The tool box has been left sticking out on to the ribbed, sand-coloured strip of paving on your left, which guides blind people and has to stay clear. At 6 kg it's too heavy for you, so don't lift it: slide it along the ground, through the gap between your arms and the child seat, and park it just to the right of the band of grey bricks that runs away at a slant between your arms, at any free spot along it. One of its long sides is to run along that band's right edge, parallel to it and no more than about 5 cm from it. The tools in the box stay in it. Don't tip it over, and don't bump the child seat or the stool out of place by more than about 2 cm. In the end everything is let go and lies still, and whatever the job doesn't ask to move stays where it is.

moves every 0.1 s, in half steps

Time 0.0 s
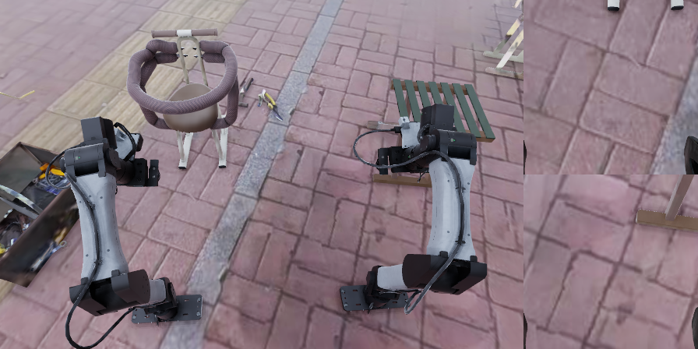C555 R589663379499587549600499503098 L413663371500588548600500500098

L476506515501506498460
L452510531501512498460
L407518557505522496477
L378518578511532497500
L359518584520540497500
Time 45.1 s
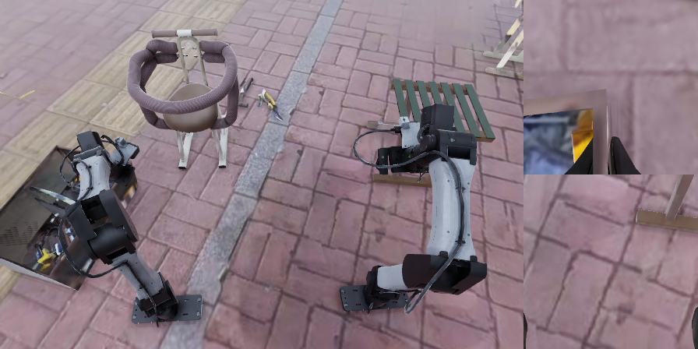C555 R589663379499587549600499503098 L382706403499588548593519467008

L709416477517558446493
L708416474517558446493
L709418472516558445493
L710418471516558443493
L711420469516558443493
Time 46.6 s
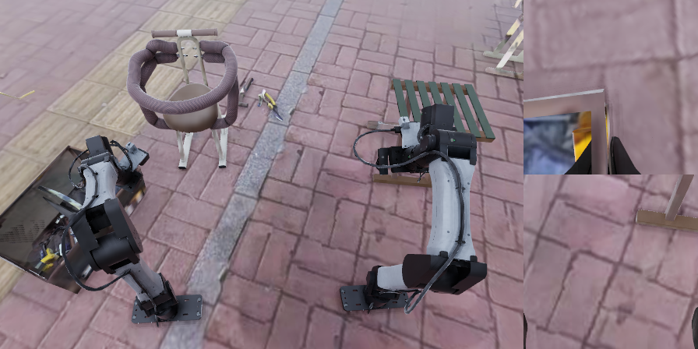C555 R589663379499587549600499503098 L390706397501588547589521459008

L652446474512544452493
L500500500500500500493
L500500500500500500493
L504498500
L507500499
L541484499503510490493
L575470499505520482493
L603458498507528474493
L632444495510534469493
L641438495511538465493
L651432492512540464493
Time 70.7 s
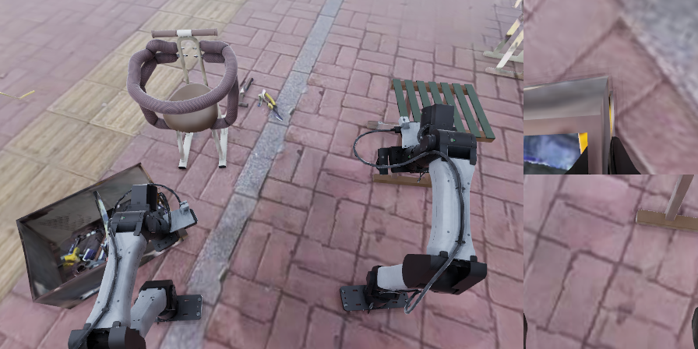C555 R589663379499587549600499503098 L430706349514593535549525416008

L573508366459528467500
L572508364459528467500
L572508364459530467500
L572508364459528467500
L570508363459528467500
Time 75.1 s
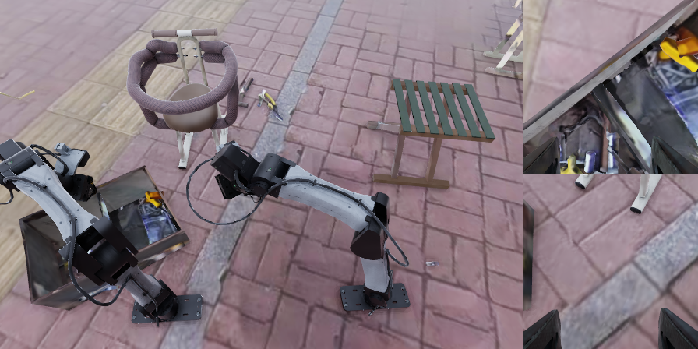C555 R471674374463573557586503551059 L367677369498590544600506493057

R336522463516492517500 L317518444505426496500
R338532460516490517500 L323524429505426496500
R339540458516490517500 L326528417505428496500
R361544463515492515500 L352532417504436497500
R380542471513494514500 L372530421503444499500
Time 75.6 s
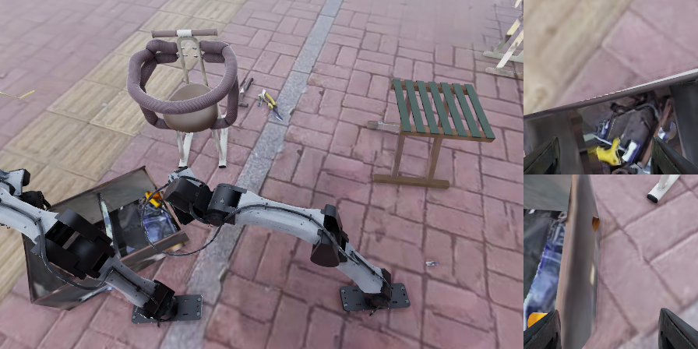C555 R439684363451567556579506562059 L336684356487589545595499530057

R414532484512498511500 L407528437500456500500
R436520493511500510500 L429524451499464502500
R464508504510502507500 L452514466498472504500
R480498508509504505500 L467508473498478504500
R491496509507504504500 L475508475495480502500
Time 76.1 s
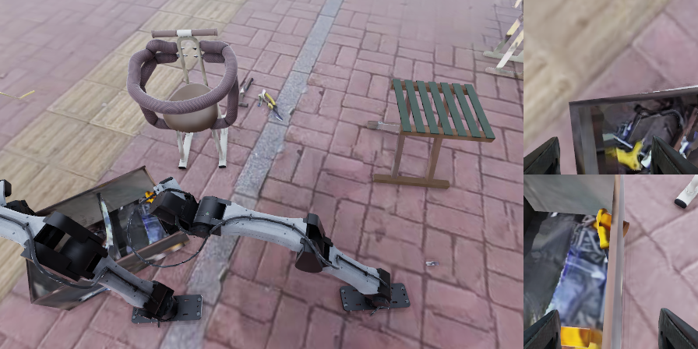C555 R430688360447564556577508564059 L328686352482587545592498540057

R492498507507504504500 L479510475494482499500
R494506506506502501500 L480512474494482499500
R494506506504502500500 L480512474494482499500
R497498505506502501500 L480512474494482499500
R497492505506502501500 L480512474494482499500
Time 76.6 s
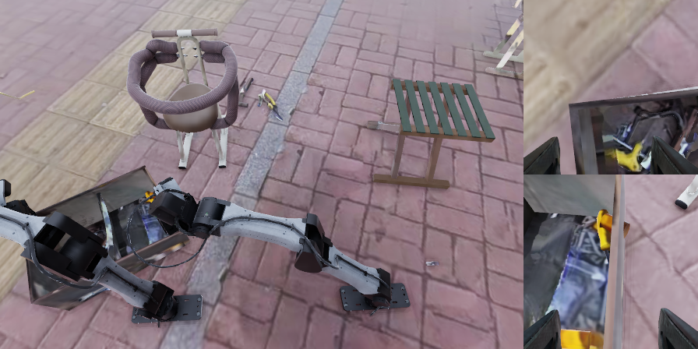C555 R429689361447563557577507564059 L328686352482587546592498540057

R497492505506504501500 L481512472494482499500
R497494505506504501500 L482512475493484501500
R497494505506504501500 L484512478491486500500
R498504504 L486512479491486500500
R498504504 L486512479491486500500
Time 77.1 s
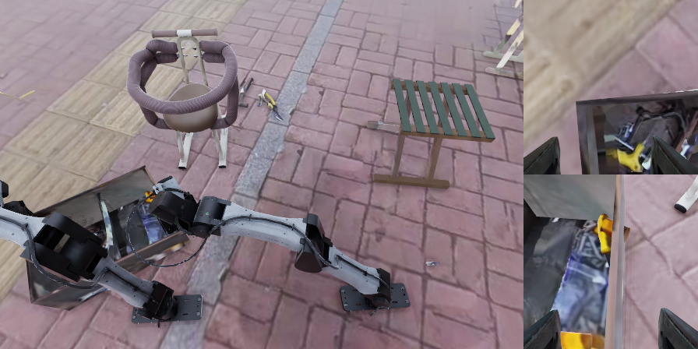C555 R429687361447562557577508563059 L327686351481587546591498542057

R498504504 L486512479491488500500
R498504504 L486512479491488500500
R498504504 L488512480491488500500
R496504503 L488512480491488500500
R496504503 L488512480491488500500
R498504504 L488512480491488500500
R496504503 L488512480491488500500
R498506504 L488510480493490501500
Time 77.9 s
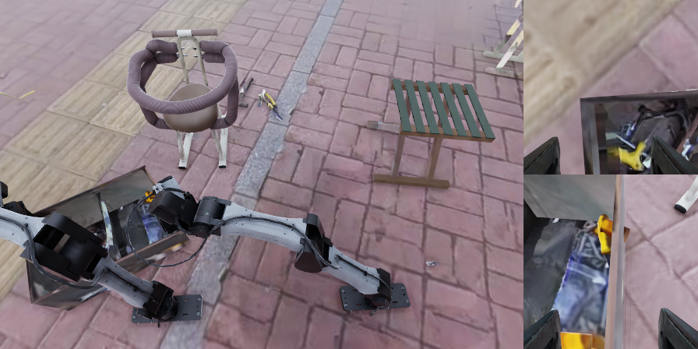C555 R429687361447562557577508563059 L326687350480588544590498544057

R498506504 L491510484496492500500
R496506503 L494506490496494500500
R498506504 L497504494
R498506504 L497502496
R496506503
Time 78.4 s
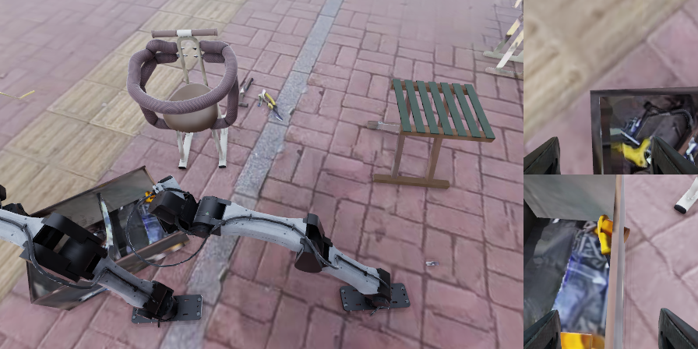C555 R429687361447562557577508563059 L326688348479588542588499547057

R498506504
R498506504
R493536505493498496500 L496530495
R487564507482492495500 L491558491500496500500
R488586505485496490493 L493576492500496500493
R491600504490502485493 L490564493502496505493
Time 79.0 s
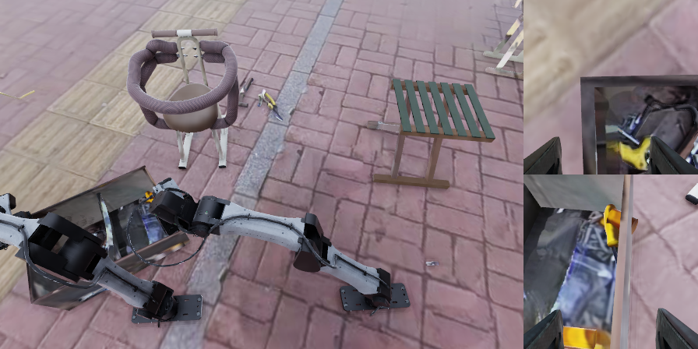C555 R428692361446566553575510565054 L327700347483590540588495548053

R495590504494506486486 L483534498503498511486
R498578504496506486486 L481512501504500514486
R502550505497506492486 L483490502504500514486
R502528505500504496486 L488486501503500511486
R500516504501504498486 L494484499503500508486
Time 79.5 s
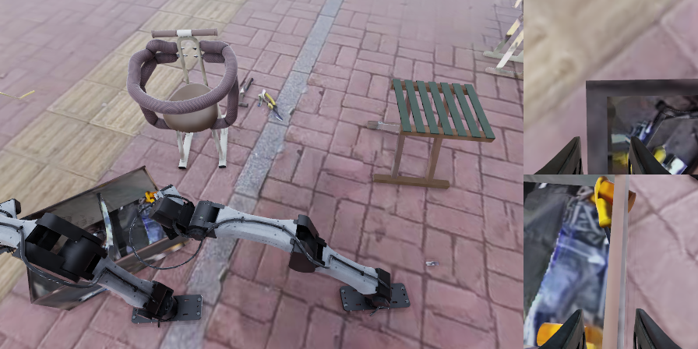C555 R428701361450570552577507564028 L325705348481589540587497548028

R500516504501504498486 L497484496502500505486
R500516504501504498486 L500484496502500505486
R502516505501504498488 L502484496502500505488
R502516505501504498491 L502484496502500505491
R500516504501502498492 L502484496500500504493
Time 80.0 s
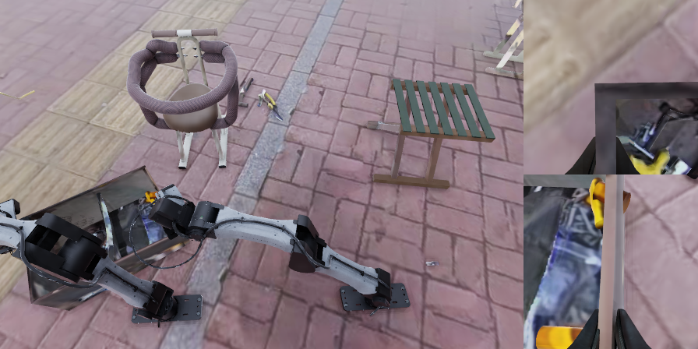C555 R428701361452569554579508561010 L324705347479589540587498549008

R497516501502496496493 L505484498501500503494
R496516498501492494494 L505484498501500503495
R495516497501492494495 L505484498501500503495
R495516497501492494495 L505484498
R501458514508498506492 L520470513506504501493
R507398529516504517492 L535458528512508499493
R515350540519508528492 L549446540515512497493
R525300552525512538492 L562436546519514494493
R530280554528514542492 L566432551522516493493
R536260560530516545492 L570426555523518494493
R541260560530518545492 L576426558523518494493
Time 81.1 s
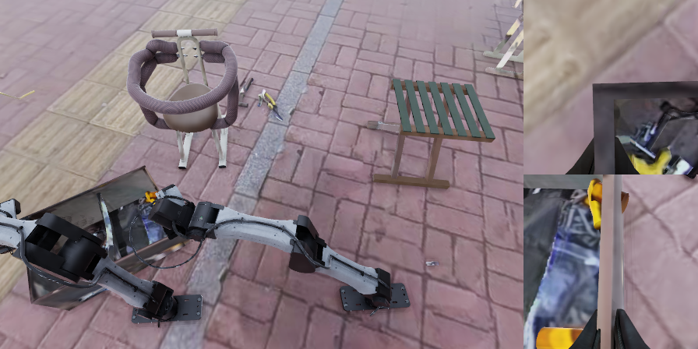C555 R429701361452569554579509560009 L324705347479589540588499548007

R545260560529520543492 L579426560524518492493
R549258562529522543492 L582426564526520493493
R553256562529522543492 L585424565527520492494
R553254562530524545492 L583424569529522493494
R551252561529526547493 L583424571531522494493
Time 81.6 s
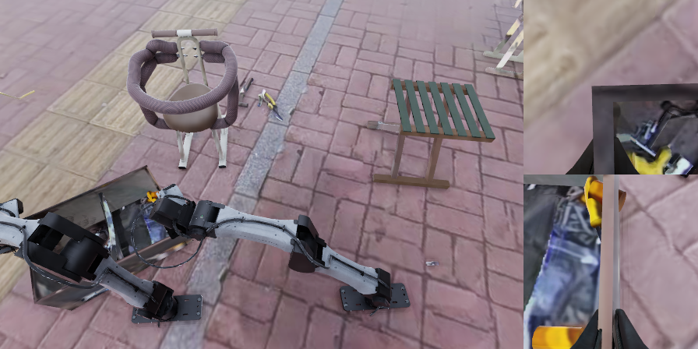C555 R430701362454570554580505560008 L326705347479590538588500548007

R555252563529528547493 L587422575531524494493
R561250564529530547493 L590422577531524494494
R561254564529530547493 L591422580531526492494
R562256562529532547493 L591422580533526493494
R567260562529534544494 L595422582533528493494
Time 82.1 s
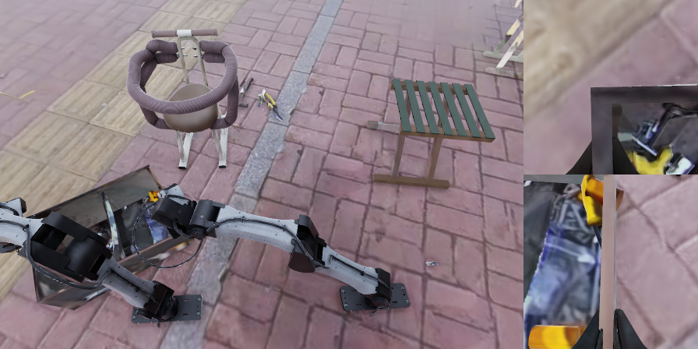C555 R432701362457571555580502560007 L328705348478591537587501549007

R573264563529536543494 L600424584534528491494
R577266563528538542494 L604424586535530489494
R579270564528540542494 L605424589535530489494
R581272565528538542494 L607424588535532489494
R584272564528538542494 L609424589536532487494
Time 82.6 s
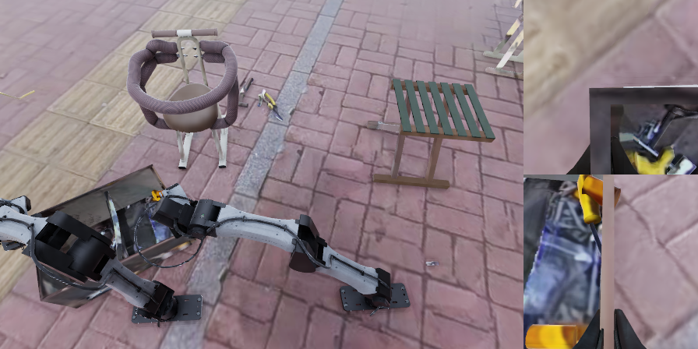C555 R435701362460572556581499558007 L330705349477591536587503549007

R584276564529538543494 L611424590536532487494
R581276565529538543494 L612424588536532487494
R578278566531536544494 L610424587538532488494
R578280566531536544495 L608424586538532488494
R576280565531536544494 L608426586538532488494
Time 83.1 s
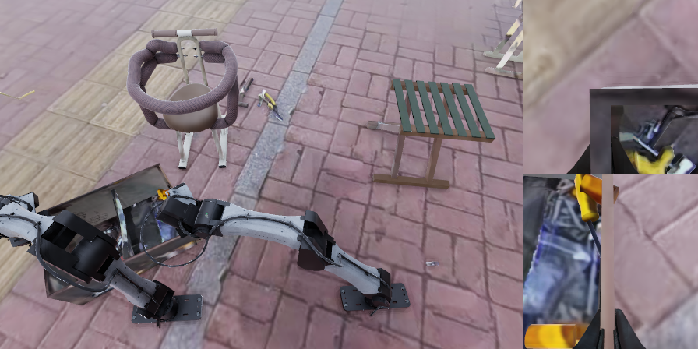C555 R439701363463573557583498556006 L334705352478591536588503547007

R575282567531536544495 L606426586538532488494
R574284566531534544494 L606426586538532488494
R574286566531534544494 L606426586538532488494
R574286566531534544494 L606426586538532488494
R573288568531534544494 L612420588539534487494
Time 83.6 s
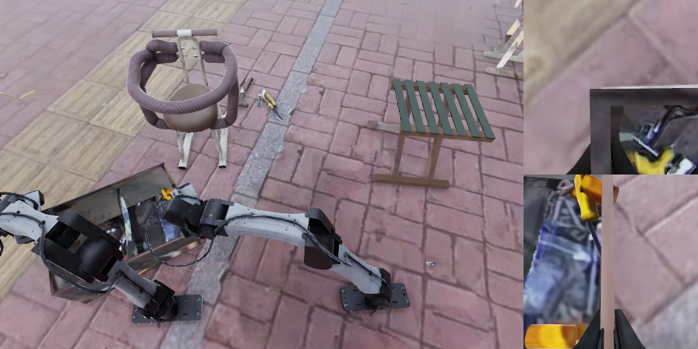C555 R443701363463573558584498555006 L337705353479591536589503546007

R579290569530536541494 L615424586537534486494
R579292569529536540494 L613424587537534486494
R575294567529534540494 L609426585539534487494
R575296567529534540494 L610424583539534487494
R546364545521524529495 L573444559530524491494
